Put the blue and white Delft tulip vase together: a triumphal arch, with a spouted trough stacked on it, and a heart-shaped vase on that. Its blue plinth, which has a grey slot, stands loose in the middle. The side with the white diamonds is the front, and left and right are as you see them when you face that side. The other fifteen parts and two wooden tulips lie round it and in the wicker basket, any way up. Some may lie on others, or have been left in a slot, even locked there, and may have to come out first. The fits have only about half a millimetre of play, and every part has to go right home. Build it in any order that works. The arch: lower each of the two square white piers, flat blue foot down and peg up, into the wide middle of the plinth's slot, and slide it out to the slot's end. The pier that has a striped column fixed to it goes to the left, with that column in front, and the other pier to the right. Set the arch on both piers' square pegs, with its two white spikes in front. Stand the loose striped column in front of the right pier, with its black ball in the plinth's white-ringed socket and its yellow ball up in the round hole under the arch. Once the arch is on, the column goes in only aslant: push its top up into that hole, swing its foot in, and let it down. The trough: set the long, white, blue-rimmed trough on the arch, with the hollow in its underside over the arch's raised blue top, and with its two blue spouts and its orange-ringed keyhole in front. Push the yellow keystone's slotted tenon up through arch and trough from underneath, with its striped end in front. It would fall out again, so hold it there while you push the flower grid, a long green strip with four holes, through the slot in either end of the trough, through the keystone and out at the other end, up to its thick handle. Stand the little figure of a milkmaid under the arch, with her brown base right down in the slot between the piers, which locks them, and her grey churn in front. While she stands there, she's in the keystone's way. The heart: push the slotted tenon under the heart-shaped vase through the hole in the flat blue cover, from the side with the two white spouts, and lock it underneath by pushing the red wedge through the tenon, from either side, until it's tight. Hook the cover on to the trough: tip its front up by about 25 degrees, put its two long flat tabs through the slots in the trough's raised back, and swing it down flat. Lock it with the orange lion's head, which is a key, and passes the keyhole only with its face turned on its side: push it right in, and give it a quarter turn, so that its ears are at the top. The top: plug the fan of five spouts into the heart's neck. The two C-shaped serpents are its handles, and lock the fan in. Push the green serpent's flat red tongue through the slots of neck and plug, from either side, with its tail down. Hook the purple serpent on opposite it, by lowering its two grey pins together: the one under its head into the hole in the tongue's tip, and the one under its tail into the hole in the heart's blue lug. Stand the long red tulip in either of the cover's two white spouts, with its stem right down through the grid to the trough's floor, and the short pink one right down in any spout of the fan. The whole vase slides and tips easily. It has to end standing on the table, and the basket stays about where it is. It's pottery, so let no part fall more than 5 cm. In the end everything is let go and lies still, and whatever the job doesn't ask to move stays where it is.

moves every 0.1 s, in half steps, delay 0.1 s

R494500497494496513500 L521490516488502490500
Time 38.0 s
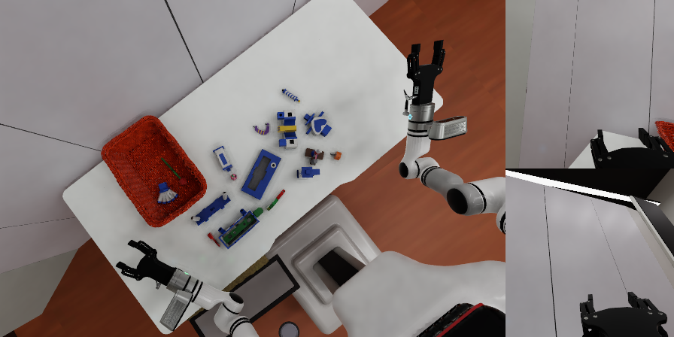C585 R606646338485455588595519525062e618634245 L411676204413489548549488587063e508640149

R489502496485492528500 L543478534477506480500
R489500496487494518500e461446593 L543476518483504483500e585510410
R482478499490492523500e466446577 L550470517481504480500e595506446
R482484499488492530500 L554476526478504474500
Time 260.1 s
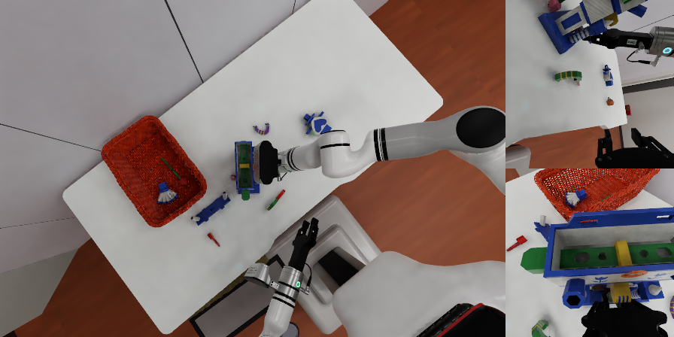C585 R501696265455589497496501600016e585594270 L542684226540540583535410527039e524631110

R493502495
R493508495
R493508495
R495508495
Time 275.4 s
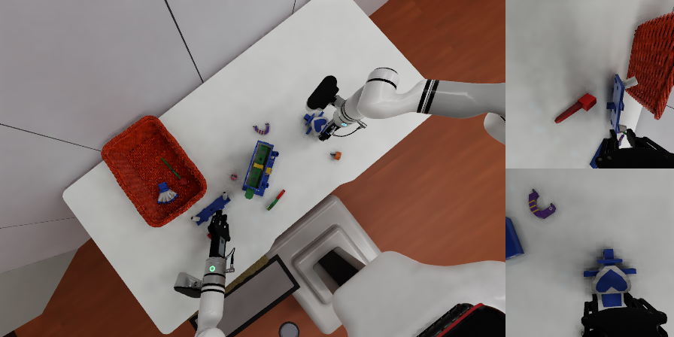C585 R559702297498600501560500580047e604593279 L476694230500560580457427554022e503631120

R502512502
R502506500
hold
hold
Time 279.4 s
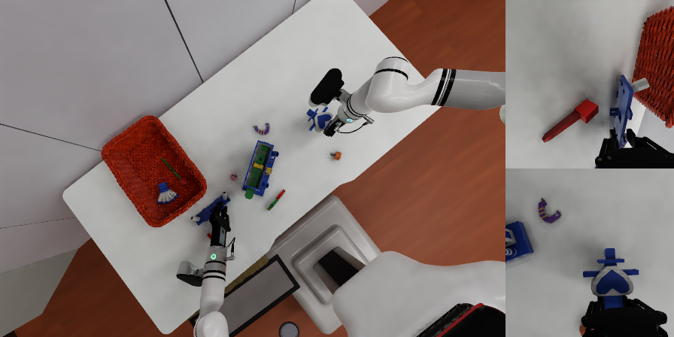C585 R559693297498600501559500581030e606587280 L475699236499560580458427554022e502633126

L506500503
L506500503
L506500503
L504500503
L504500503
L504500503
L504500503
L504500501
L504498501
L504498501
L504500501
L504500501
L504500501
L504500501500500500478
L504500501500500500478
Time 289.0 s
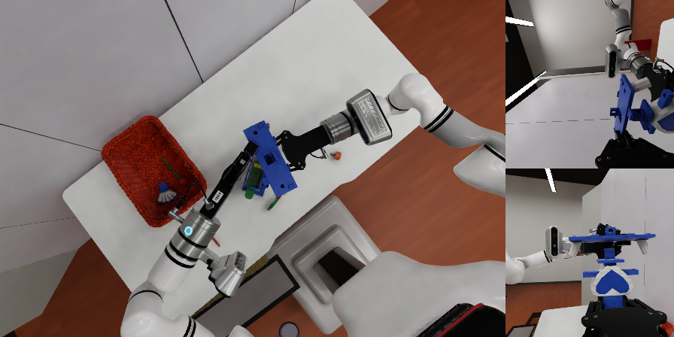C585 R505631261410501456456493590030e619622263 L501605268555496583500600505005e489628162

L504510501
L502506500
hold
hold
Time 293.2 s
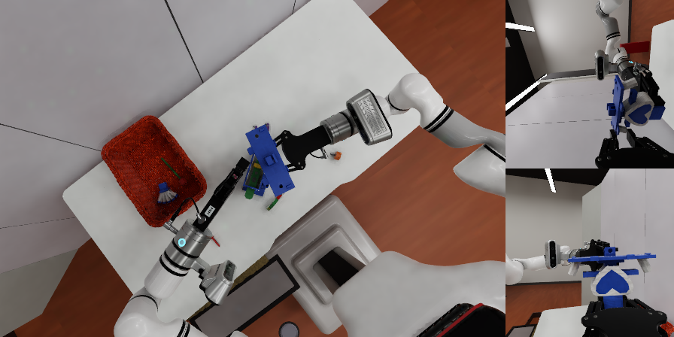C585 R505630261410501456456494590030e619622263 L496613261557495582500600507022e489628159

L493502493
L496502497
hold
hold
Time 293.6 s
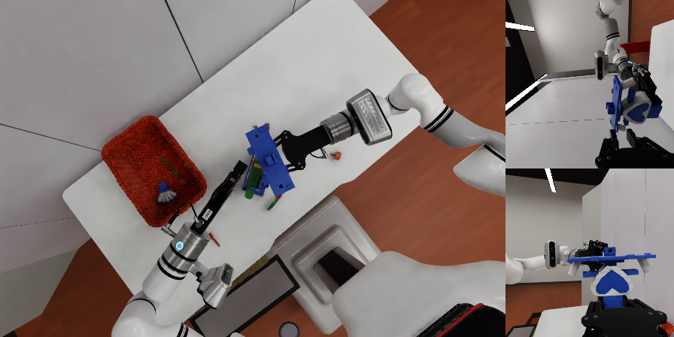C585 R505631261410501456456494590030e619622263 L496613260557495582500600507022e489628157

L489526484490496510506
L481552468482494521506
L482542474487494518500
L484544475485494518500
L481556468480494523500
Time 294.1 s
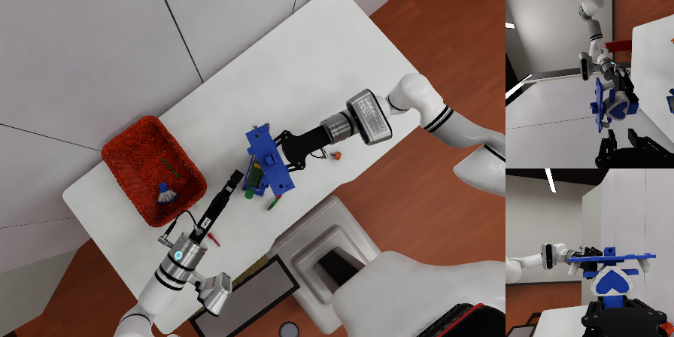C585 R505631261410501456456494590030e619622263 L493621255554509584489599497027e488628153

L482542474487494518500
L482542474487496518500
L481558468480496523500
L484542475485496518500
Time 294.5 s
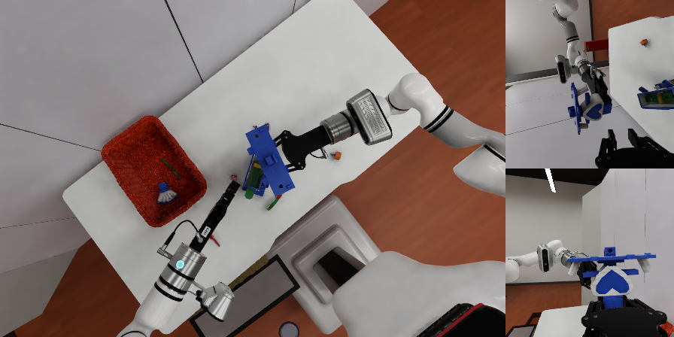C585 R505631261410501456456494590030e619622263 L490630249549526584475596485027e487627147

L484542475487496518500
L479556468480496523500
L482542474485496518500
L482540474487496518500e504502491
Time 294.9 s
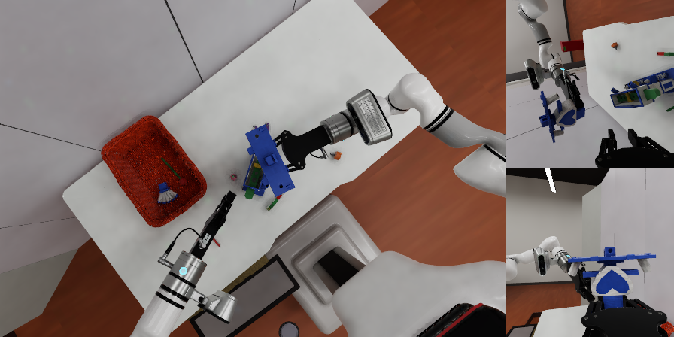C585 R505631261410501456456494590030e619622263 L486641244541543580461588473027e486626142

L480554466480496523500e504502489
L488540476485498516500
L488540476485500518500
L482556466480498523500
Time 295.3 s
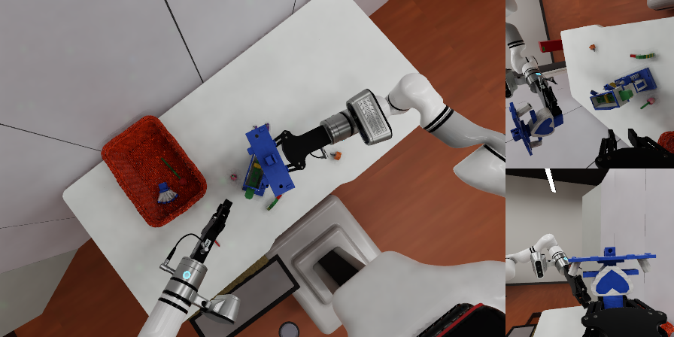C585 R505631261410501456456494590030e619622263 L484649239534555576452580463027e487626140

L484540475485498516500
L482540474485498516500
L480554466478498522500
L485540473485498518500
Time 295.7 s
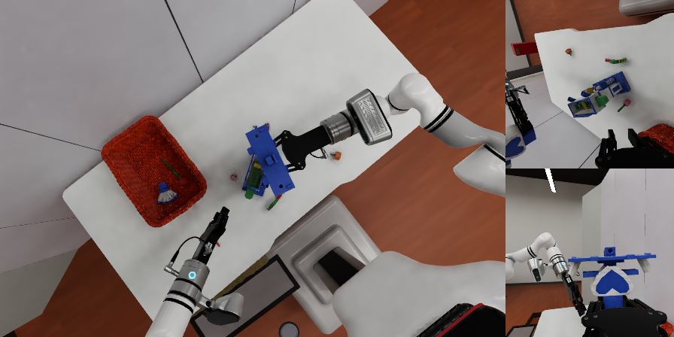C585 R505631261410501456456494590030e619622263 L480660232523571567441565451027e486626138

L484538475485500518500
L480554466478500520500
L484536475485500516500
L484536475483500515500
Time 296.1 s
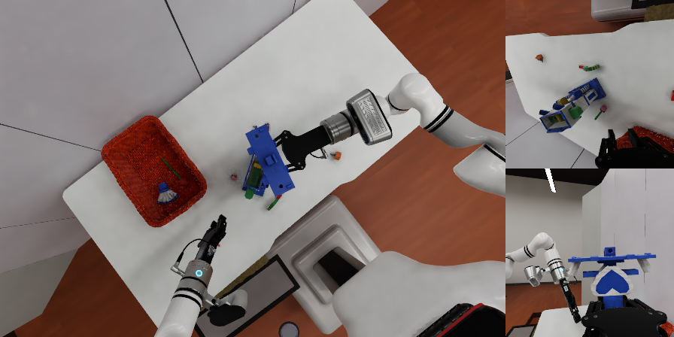C585 R505631261410501456456494590030e619622263 L477669227514580558434552445027e486625136

L480552466478500520500
L484536477485502516500e505506507
L486536477483500515500e506508511
L483552471478500518500
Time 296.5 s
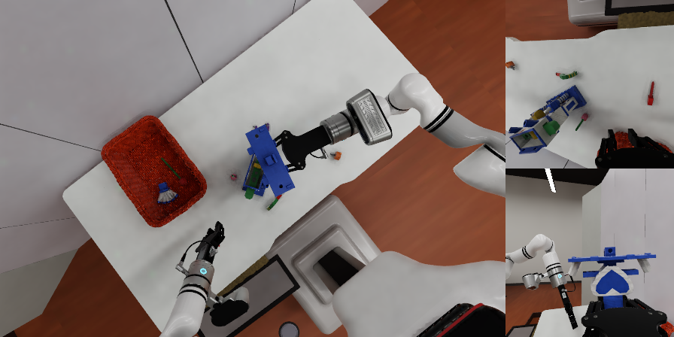C585 R505631261410501456456494590030e619622263 L473677221505588547430537439027e486626137

L489536482485502514500
L489532482485500514500
L486538477481502515500
L487536479483502513500
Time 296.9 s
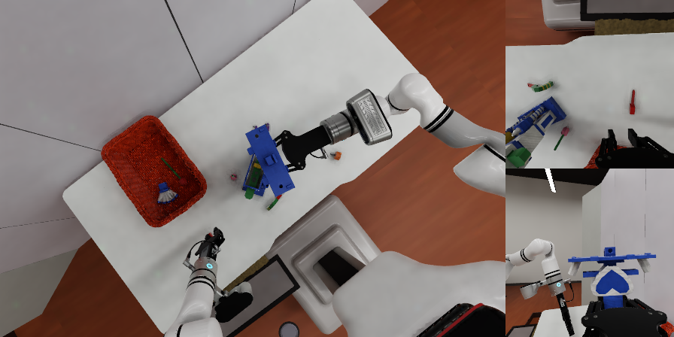C585 R505631261410501456456494590030e619622263 L470686216495594535426520436027e487627139

L492520490492500509500
L496516491493500505500
L494520489491500506500
L494520489491502506500
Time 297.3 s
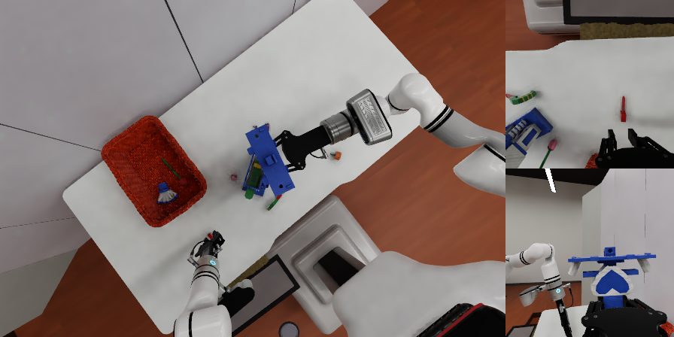C585 R505631261410501456456494590030e619622263 L468691212489596527425509435027e487627140

L495514493493502505500
L495512493495500505500
L497512495495500505500
L497512493495500505500
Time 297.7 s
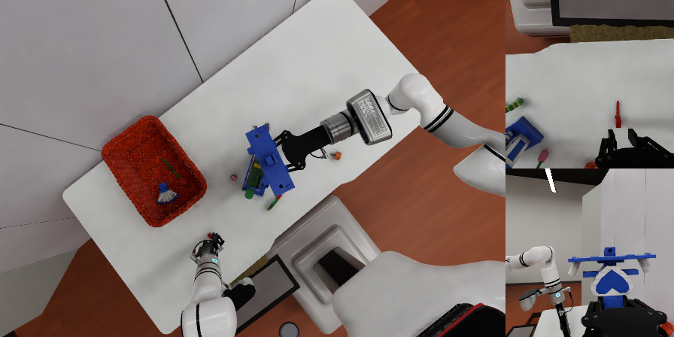C585 R505631261410501456456494590030e619622263 L467694211486596523424504435027e488628141

L497512493495500505500
L497508495
hold
hold
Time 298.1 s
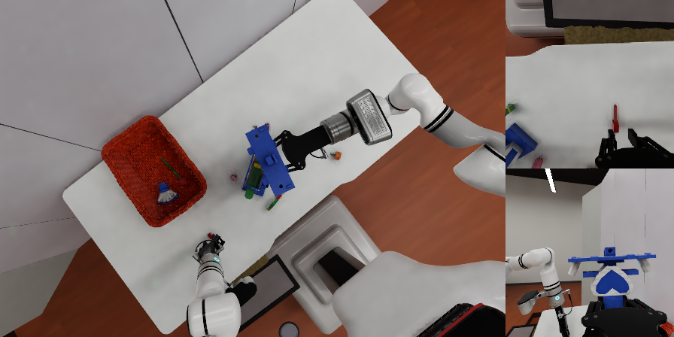C585 R505631261410501456456494590030e619622263 L467696209483597520424500435027e488628142

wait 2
L497514506
L497526508498500502500
L501526508
L502520511
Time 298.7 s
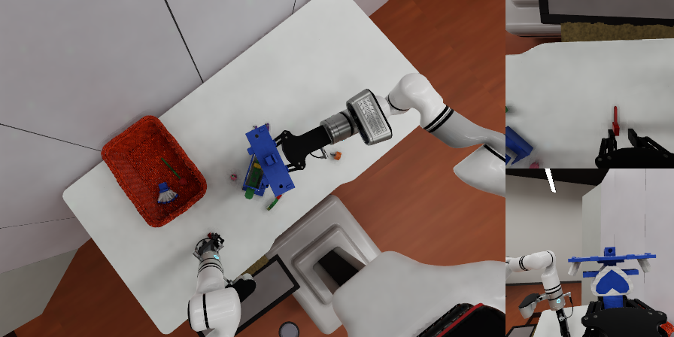C585 R505631261410501456456494590030e619622263 L466699210482597519424499435027e489629143

L501512506
L501510504
L499512504
L499514504
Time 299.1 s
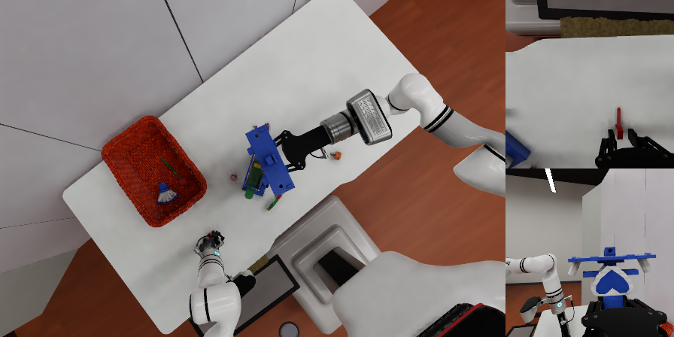C585 R505631261410501456456494590030e619622263 L466702211482597519424499435027e490630144

L499516504
L499512504
L502506502
hold
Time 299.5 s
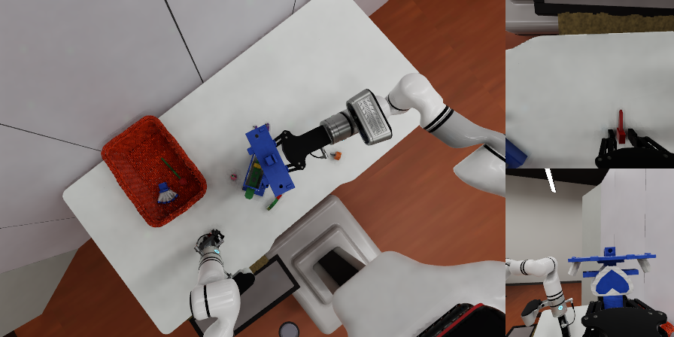C585 R505631261410501456456494590030e619622263 L465705211483597519424499435027e490630144

hold
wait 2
L500500502500502500473
L500500502500502500473
L500500500500500500485
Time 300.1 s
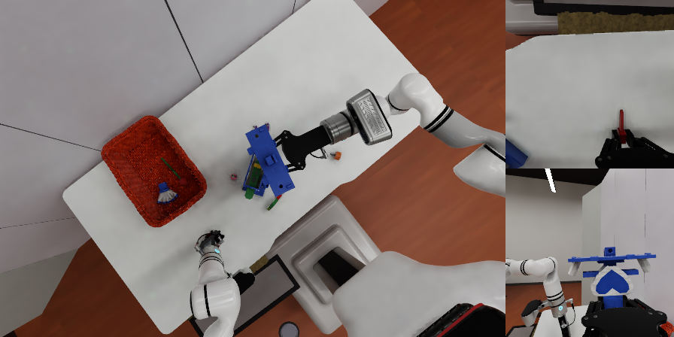C585 R505631261410501456456494590030e619622263 L465705212483597519424499435012e490630144

L500500498500500500491
L500500498500500500491
L500500498500500500491
L500484498
L500466498
L498446500
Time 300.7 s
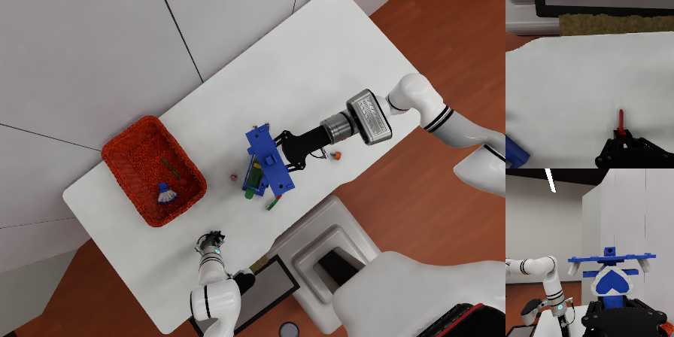C585 R505631261410501456456494590030e619622263 L466703212483597519424499435010e489630144

L498434502
L498458502
L498486502
hold
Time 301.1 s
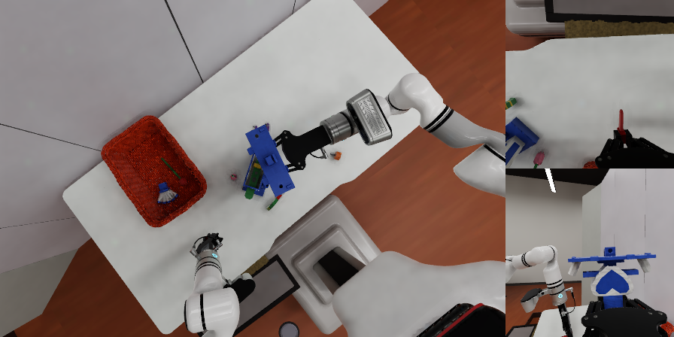C585 R505631261410501456456494590030e619622263 L466694212482597519424499435009e486627145

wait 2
R484516507509504497490 L498472512
R471534515515506495490 L498444524502502498491
R465538514515506495490 L496430534504504499491
R479520506509504497490 L497460518
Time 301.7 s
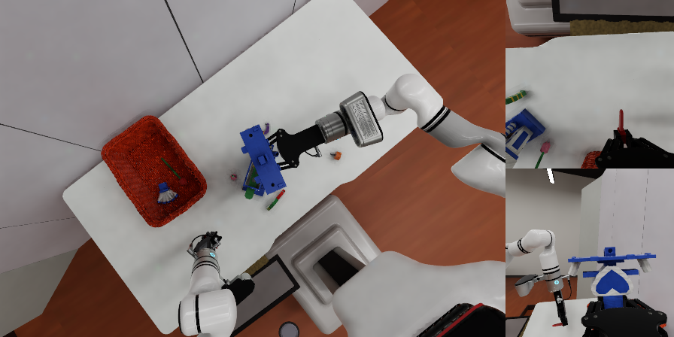C585 R501636264409507460459487590030e617622264 L465685215484597520423501436009e483624149

R479520504509504496490 L497460518502504500491
R471532513515506495490 L500444522
R465538514517506495490 L496430532504504501491
R479522506509504496490 L498460520
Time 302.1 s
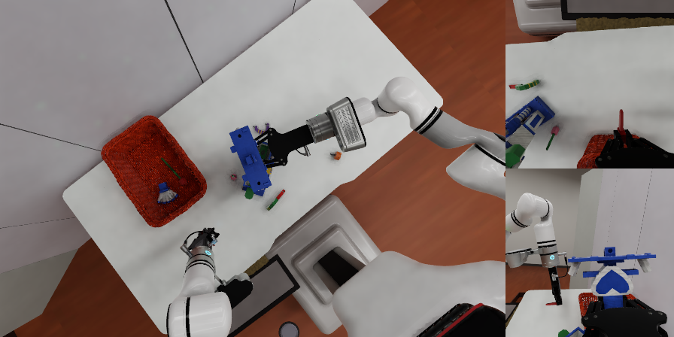C585 R496641266408513464462481591030e614621264 L465676219485596522422502437009e480620154

R479520504509504496490 L495460517
R471530513515506495490 L498446522502502500491
R465538514518506493490 L496430532504504501491
R479520504509502497490 L497460516
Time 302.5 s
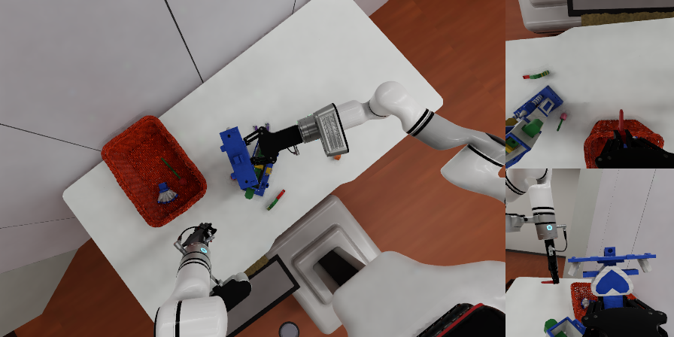C585 R490648269407521470465472590030e610621263 L465664224486596524421503439009e477613160

R494504497 L497458518502502500491
L498446522
L496432532504502501491
L499458518e482458507
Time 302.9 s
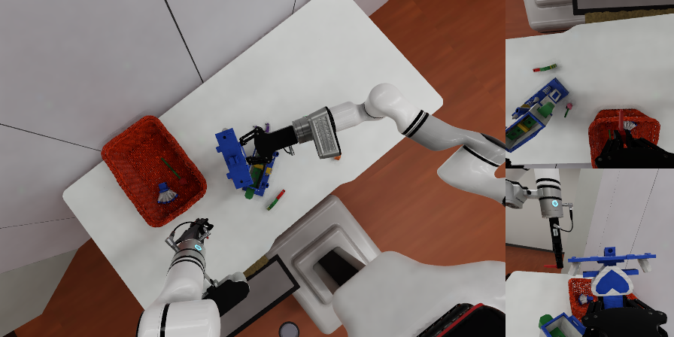C585 R489649269407521470465472589030e609621263 L465655228486596525420504440009e474607165

L497460518502502500491e483454505
L494442523502504500491
L494430533504504501491
L497436540504504499491
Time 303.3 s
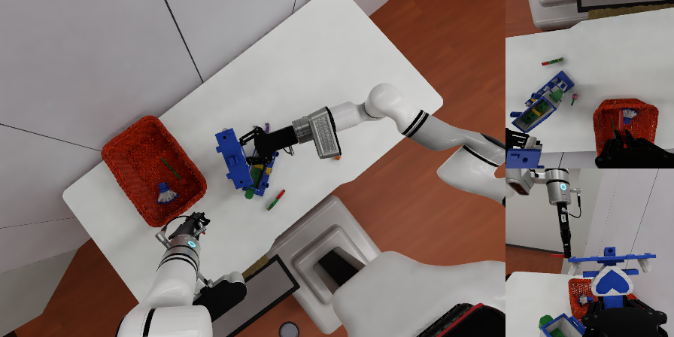C585 R489649269407521470465472589030e609621263 L465645232487595527419505442009e472598169

L497440548506504499491
L497442550506504499491e500442524
L498450557506506499491e504444525
L493452560508506499491
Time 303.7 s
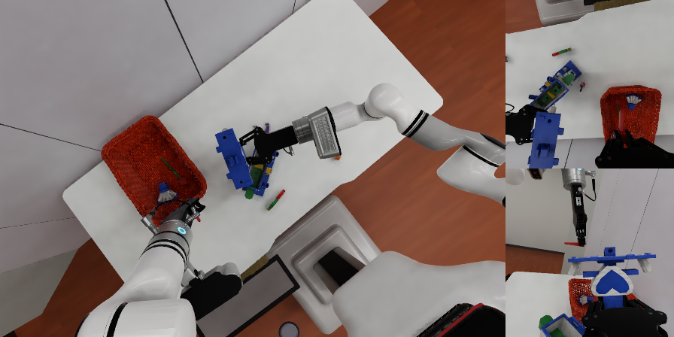C585 R489649269407521470465472589030e609621263 L464634242489595530417508445009e472588175

L497456562508506499491
L499474538
L503478539506504499491
L507474554506508499491
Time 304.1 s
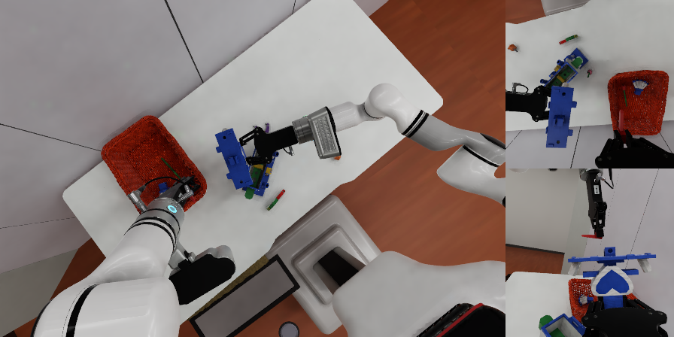C585 R489649269407521470465472589030e609621263 L464627252491593535415511449009e475581181

L511468565508508499491
L527480564513510498491
L542492560514512499491
L549498558513514496491
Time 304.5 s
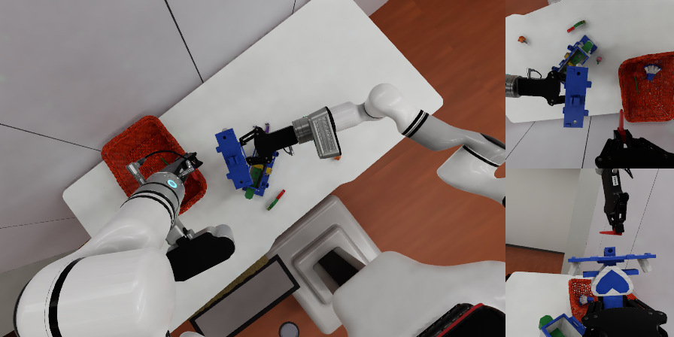C585 R489649269407521470465472589030e609621263 L467622264494590542412515455009e478577186

L549500554513514496491
L545502545513512498491
Re505494507 L538502537510510500491
Re505494507 L527504529506506499491
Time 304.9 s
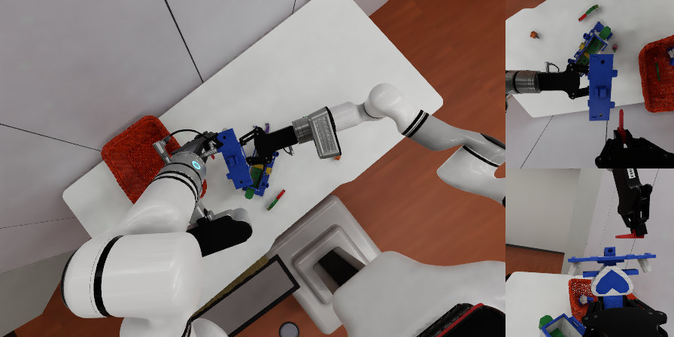C585 R489649269407521470465472589030e609621263 L476621274499586551408520465009e480580189

R501500508 L522504522506506499491
R499500506 L514502515e508514510
L510510502e505520505
L511518496
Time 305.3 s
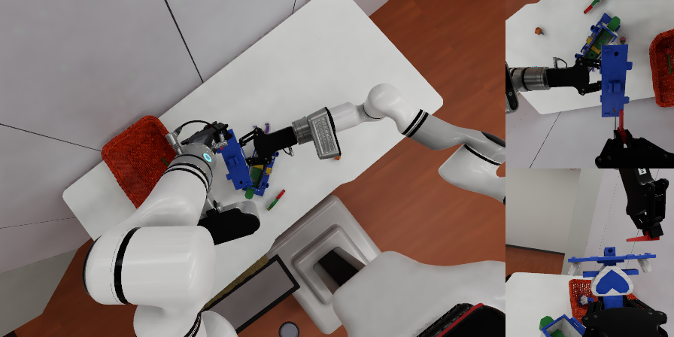C585 R489649269407521470465472589030e609620264 L480621278501584555407521469009e481582190

L511518494
L507516495500502500491
L507516495
L507516495502500498491
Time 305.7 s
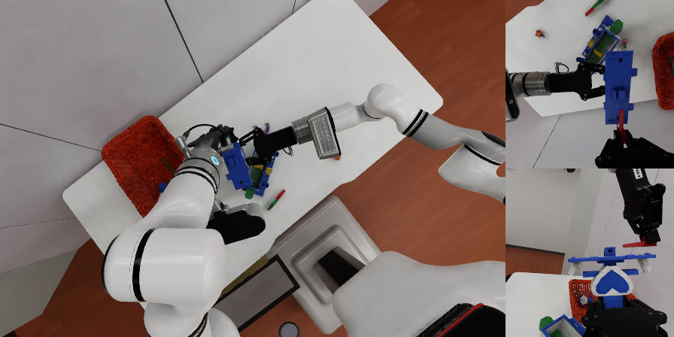C585 R489649269407521470465472589030e609620264 L482623278502584554407521470009e481585190

L505514495
L501510496
L500504500
hold
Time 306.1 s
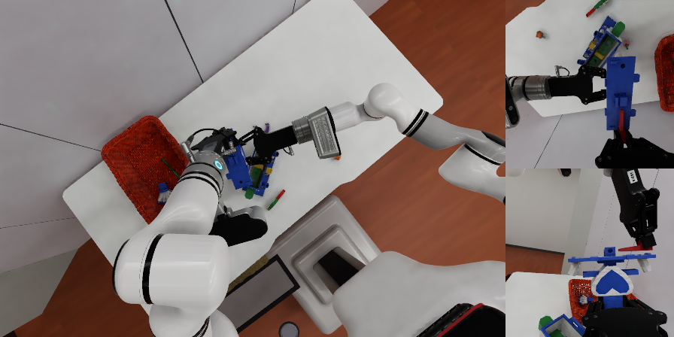C585 R489649269407521470465472589030e609620264 L483625277502583555407522470009e481588189

hold
L498506502
L497510506500500502491
L497510504
L500506500
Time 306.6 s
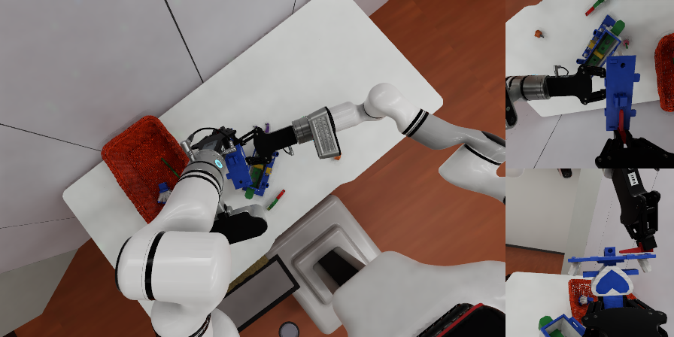C585 R489649269407521470465472589030e609620264 L483626277502583555407522470009e481588189

hold
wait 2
L498502500500502502491
L501504494
L504504491
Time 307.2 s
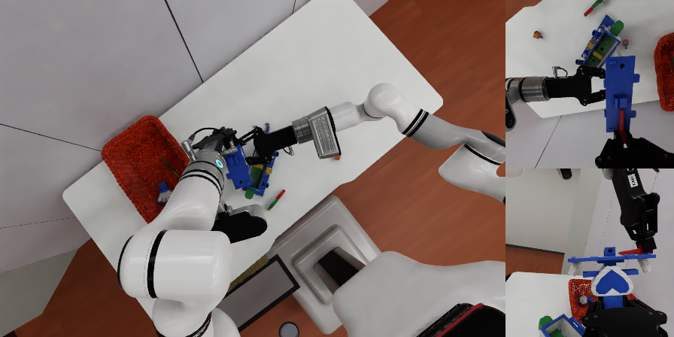C585 R489649269407521470465472589030e609620264 L483626277501583555407521471009e481589189

L504506489
L504506489
L504506487
L504506487
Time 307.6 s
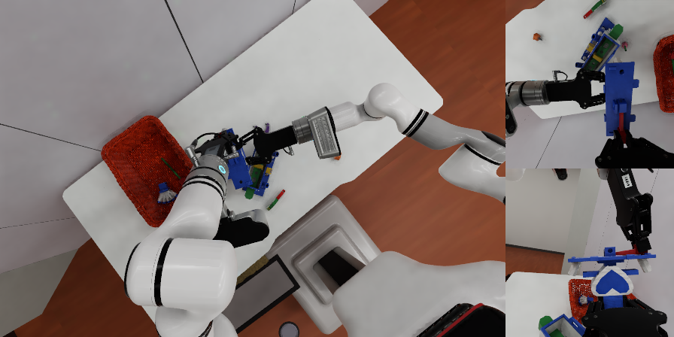C585 R489649269407521470465472589030e609620264 L484627275501583555406520471009e480590188

L503506492
L501504496
hold
hold
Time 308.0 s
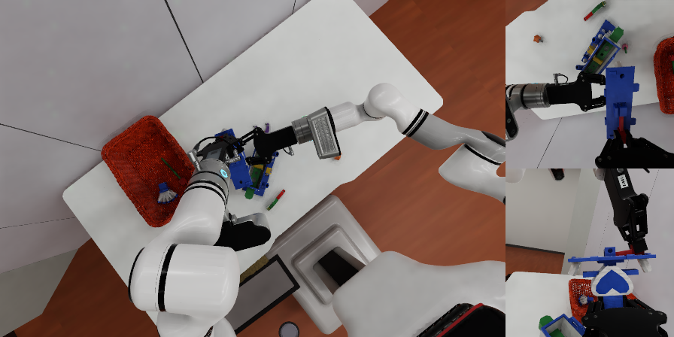C585 R489649269407521470465472589030e609620264 L484628274501583555406521471009e480591187

hold
L501504492
L504506487
L505506483
L505506483
L505506485
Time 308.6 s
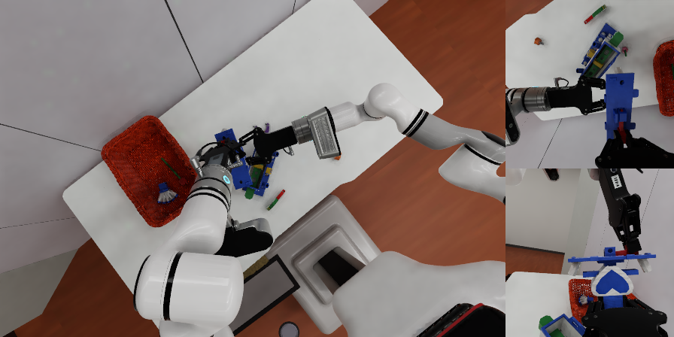C585 R489649269407521470465472589030e609620264 L485628272501583555407521471009e479593185

L502506488
L502506488502500498491
L504506487
L502506488
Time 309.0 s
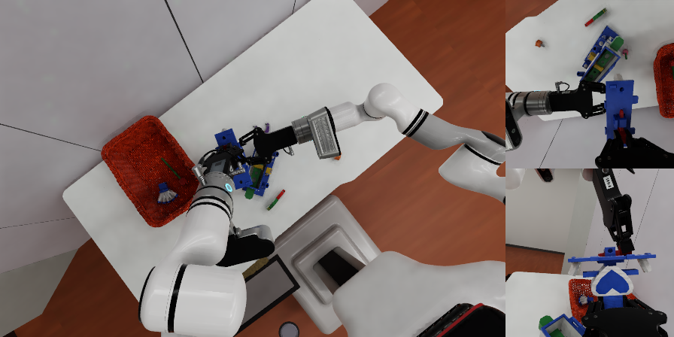C585 R489649269407521470465472589030e609620264 L486629269502582557407521471009e478595183

L501506492
L501506494
L501504496
L501504496
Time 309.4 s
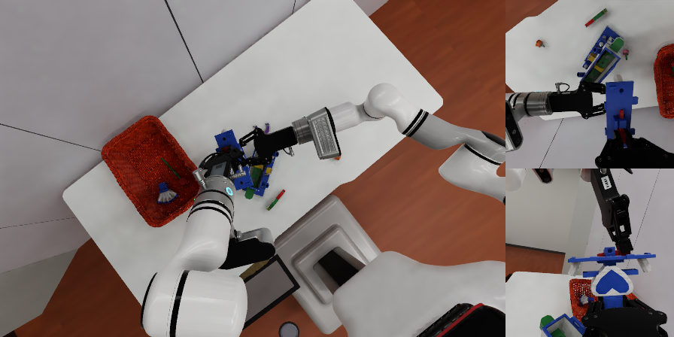C585 R489649269407521470465472589030e609620264 L486629269502582557407522471009e478596182

L501504496
L501504496
L501504496
L501504496
L501504496
L501504496
L501504496
L500502498
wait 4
L503502494
L503504492
L503504494
L501504494
L501504496
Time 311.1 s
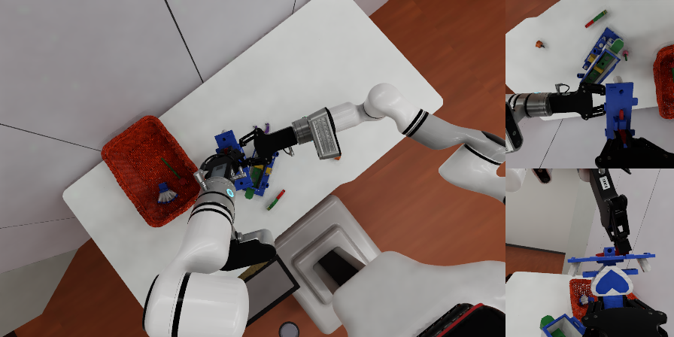C585 R489649268407521470464472589030e609620264 L486629268501582557407521471009e478596182

L501504496
L503504496
L503504496
L501504496
L501504496
L503504496
L503504496
L501504496
L501504496
L503504496
L503504492
L504506491
L504506491
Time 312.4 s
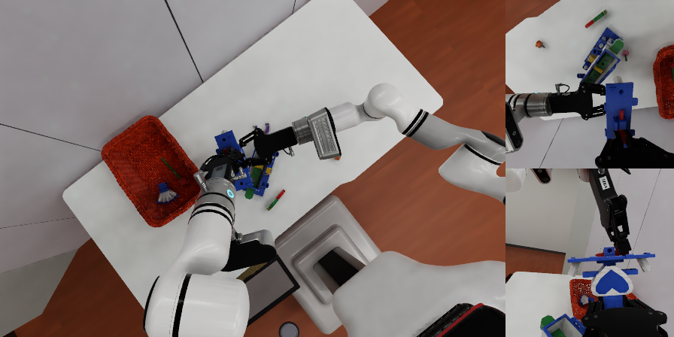C585 R489649268407521469464472589030e609620264 L486629268501582557407522471009e477596182

R499500504 L503506492
R499500506 L503506494
R499500506 L503506494
R499500506 L503506494
R499500506 L503506494
R499500506 L503504494
R499500506 L503504494
R499500506 L503506494
R499500506 L503506494
R499500506 L503504494
R499500506 L503504494
R499500506 L503504494
R499500506 L502504498
R499500506 L500502500
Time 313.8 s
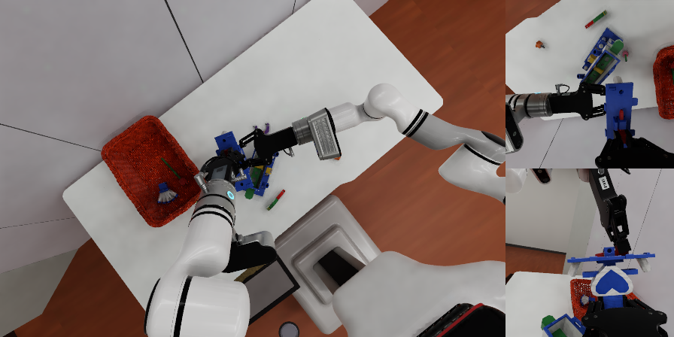C585 R489649268407521469464472589030e609620264 L487629267501582557407522471009e477596182

R499498506 L499502504
R499498504 L499500506
L497500506
L497498508
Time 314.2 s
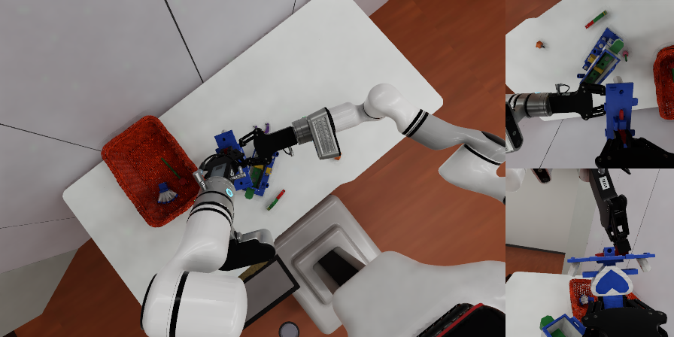C585 R489649269407521470465472589030e609620264 L486629268502582557407522471009e478596182

L497498508
L496498509
L497498508
R501500496 L497498504
